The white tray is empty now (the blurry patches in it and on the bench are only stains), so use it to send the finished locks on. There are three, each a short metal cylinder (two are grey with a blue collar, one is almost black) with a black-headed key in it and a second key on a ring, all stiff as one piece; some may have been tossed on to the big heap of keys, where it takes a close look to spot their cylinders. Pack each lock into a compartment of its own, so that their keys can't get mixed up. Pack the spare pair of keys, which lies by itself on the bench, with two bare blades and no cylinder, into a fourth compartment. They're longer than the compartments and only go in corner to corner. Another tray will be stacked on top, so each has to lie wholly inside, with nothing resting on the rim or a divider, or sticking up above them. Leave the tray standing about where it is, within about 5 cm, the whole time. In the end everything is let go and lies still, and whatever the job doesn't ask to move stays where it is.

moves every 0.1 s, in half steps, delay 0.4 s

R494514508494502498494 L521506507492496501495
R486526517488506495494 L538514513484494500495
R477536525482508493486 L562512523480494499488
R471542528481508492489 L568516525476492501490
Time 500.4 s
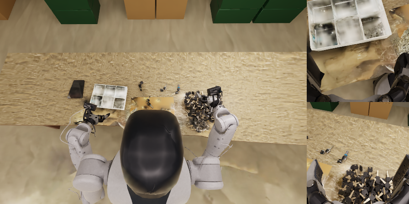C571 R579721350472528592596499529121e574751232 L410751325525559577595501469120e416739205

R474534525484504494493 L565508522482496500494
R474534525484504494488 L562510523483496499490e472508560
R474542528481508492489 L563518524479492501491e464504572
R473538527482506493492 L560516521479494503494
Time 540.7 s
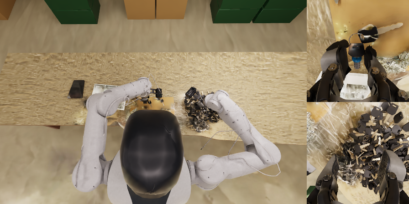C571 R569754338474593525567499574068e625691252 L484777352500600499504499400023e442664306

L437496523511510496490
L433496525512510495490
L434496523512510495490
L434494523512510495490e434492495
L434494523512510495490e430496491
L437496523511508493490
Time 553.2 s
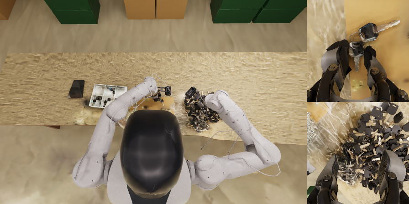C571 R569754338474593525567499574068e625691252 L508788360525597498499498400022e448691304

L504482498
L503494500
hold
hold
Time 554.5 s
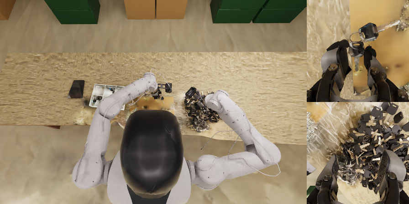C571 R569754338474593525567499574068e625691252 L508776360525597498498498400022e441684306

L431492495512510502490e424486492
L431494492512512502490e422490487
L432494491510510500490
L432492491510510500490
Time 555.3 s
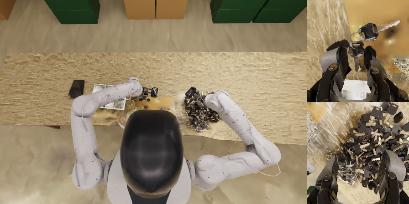C571 R569754338474593525567499574068e625691252 L481774358522597510484513402022e414676304

L428492493510510503490e433506462
L431494489509508502490
L432494491510510500490
L430494491510510500490
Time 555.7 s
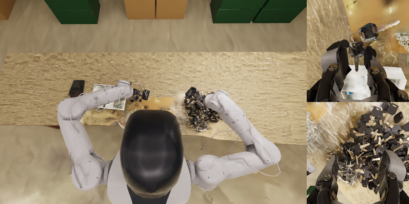C571 R569754338474593525567499574068e625691252 L466773357522596516476522405022e401673299

L457496493506504499490
L464496493504504501490
L463494495507508501490
L454496496506506502490
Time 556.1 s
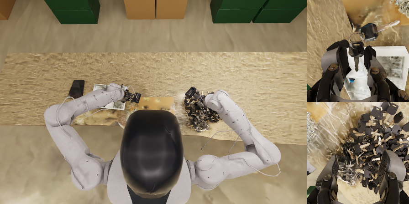C571 R569754338474593525567499574068e625691252 L452771356522595522468528409022e390673291

L465496495504504501490
L474496497504504501490
L486498499
L488498498
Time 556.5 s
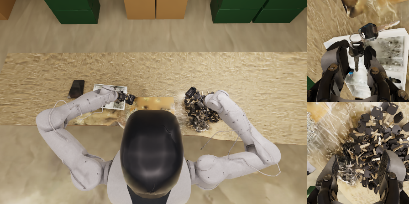C571 R569754338474593525567499574068e625691252 L443771355522594526464532412022e384672286

L488498498503502500490
L486498499
L488498498503502500490
L488498498
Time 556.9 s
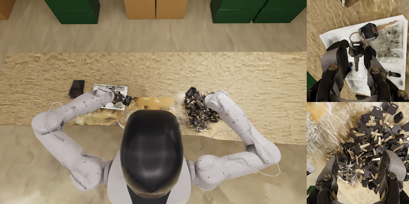C571 R569754338474593525567499574068e625691252 L438770354521594527462534414022e381672283

L488498498501502498490
L490498500
L493498499
L496500499
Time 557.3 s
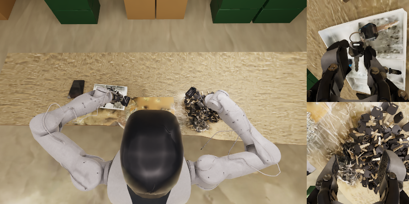C571 R569754338474593525567499574068e625691252 L436770354521593529461535415022e379672281

hold
hold
hold
L500510500
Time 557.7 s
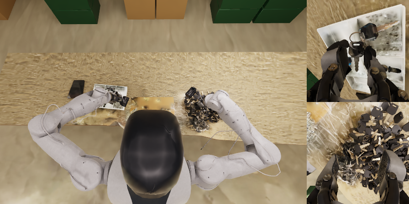C571 R569754338474593525567499574068e625691252 L434770354522593529461536415022e378672280

L499518502
L500528500
L500530500
L500520497
L498516499
L502516501
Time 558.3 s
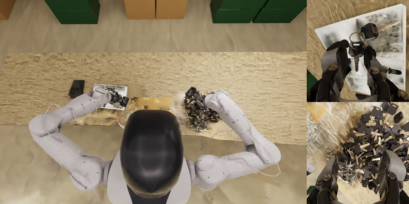C571 R569754338474593525567499574068e625691252 L434772354522593529461536415022e379672280

L500520500
L500516500
L498512499
L500510500
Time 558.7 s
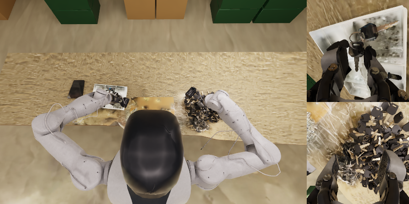C571 R569754338474593525567499574068e625691252 L434776354522593529461536415022e379674282

L500512500
L500512500
L500512500
L500506500502502501514
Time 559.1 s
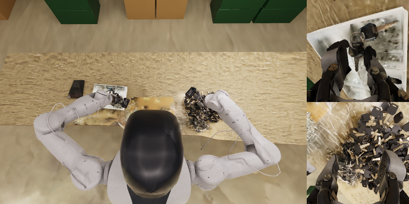C571 R569754338474593525567499574068e625691252 L434779354522593529461536415022e380675283

L500502500502502501507
L501500498500500500505
hold
hold
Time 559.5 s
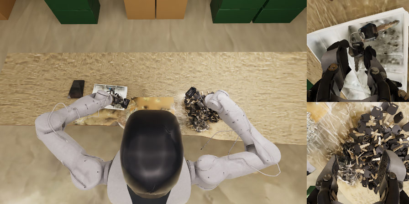C571 R569754338474593525567499574068e625691252 L434781354522593529461536415023e381676283

hold
hold
hold
hold
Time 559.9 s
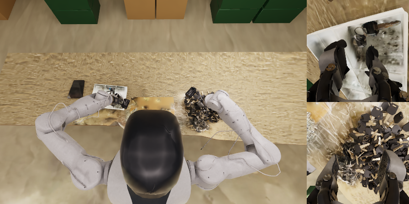C571 R569754338474593525567499574068e625691252 L434781354522593529460536416029e381676283

hold
L498476499
L497452495
L498426493501500498518
L500412490501500498518
L502414488503500500537
L504422485503502500527
L504428483500502500539
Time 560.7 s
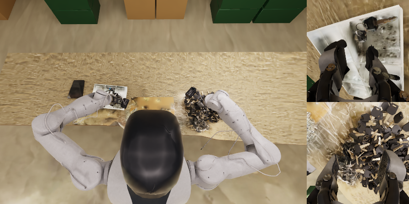C571 R569754338474593525567499574068e625691252 L433775353522593529460535415032e379673280

L501430486501500498526
L500446490503500500525
L501462493502500501513
L503480497500500500507
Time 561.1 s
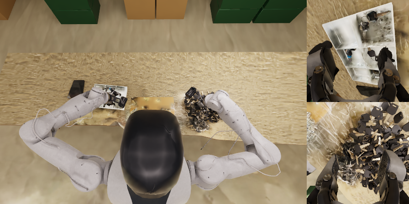C571 R569754338474593525567499574068e625691252 L433759349522593528460535415074e374668273

L502492501
hold
hold
hold
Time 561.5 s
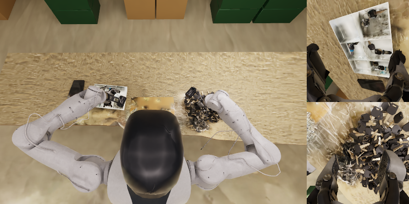C571 R569754338474593525567499574068e625691252 L433749347522593529460536415104e372666269

hold
hold
hold
hold
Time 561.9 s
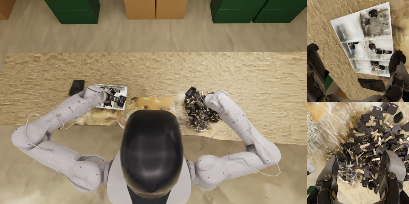C571 R569754338474593525567499574068e625691252 L433749347522593529460536415104e372665269

hold
hold
hold
hold
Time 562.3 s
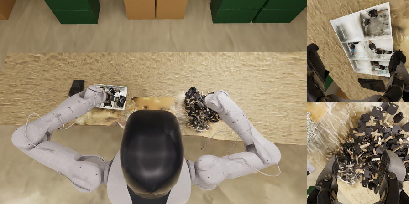C571 R569754338474593525567499574068e625691252 L433749347522593529460536415104e372665269

hold
hold
hold
hold
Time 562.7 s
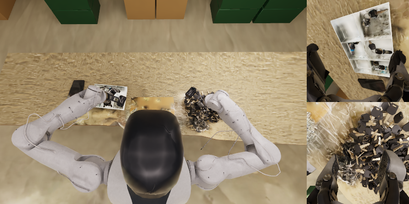C571 R569754338474593525567499574068e625691252 L433749347522593529460536415104e372665269

done
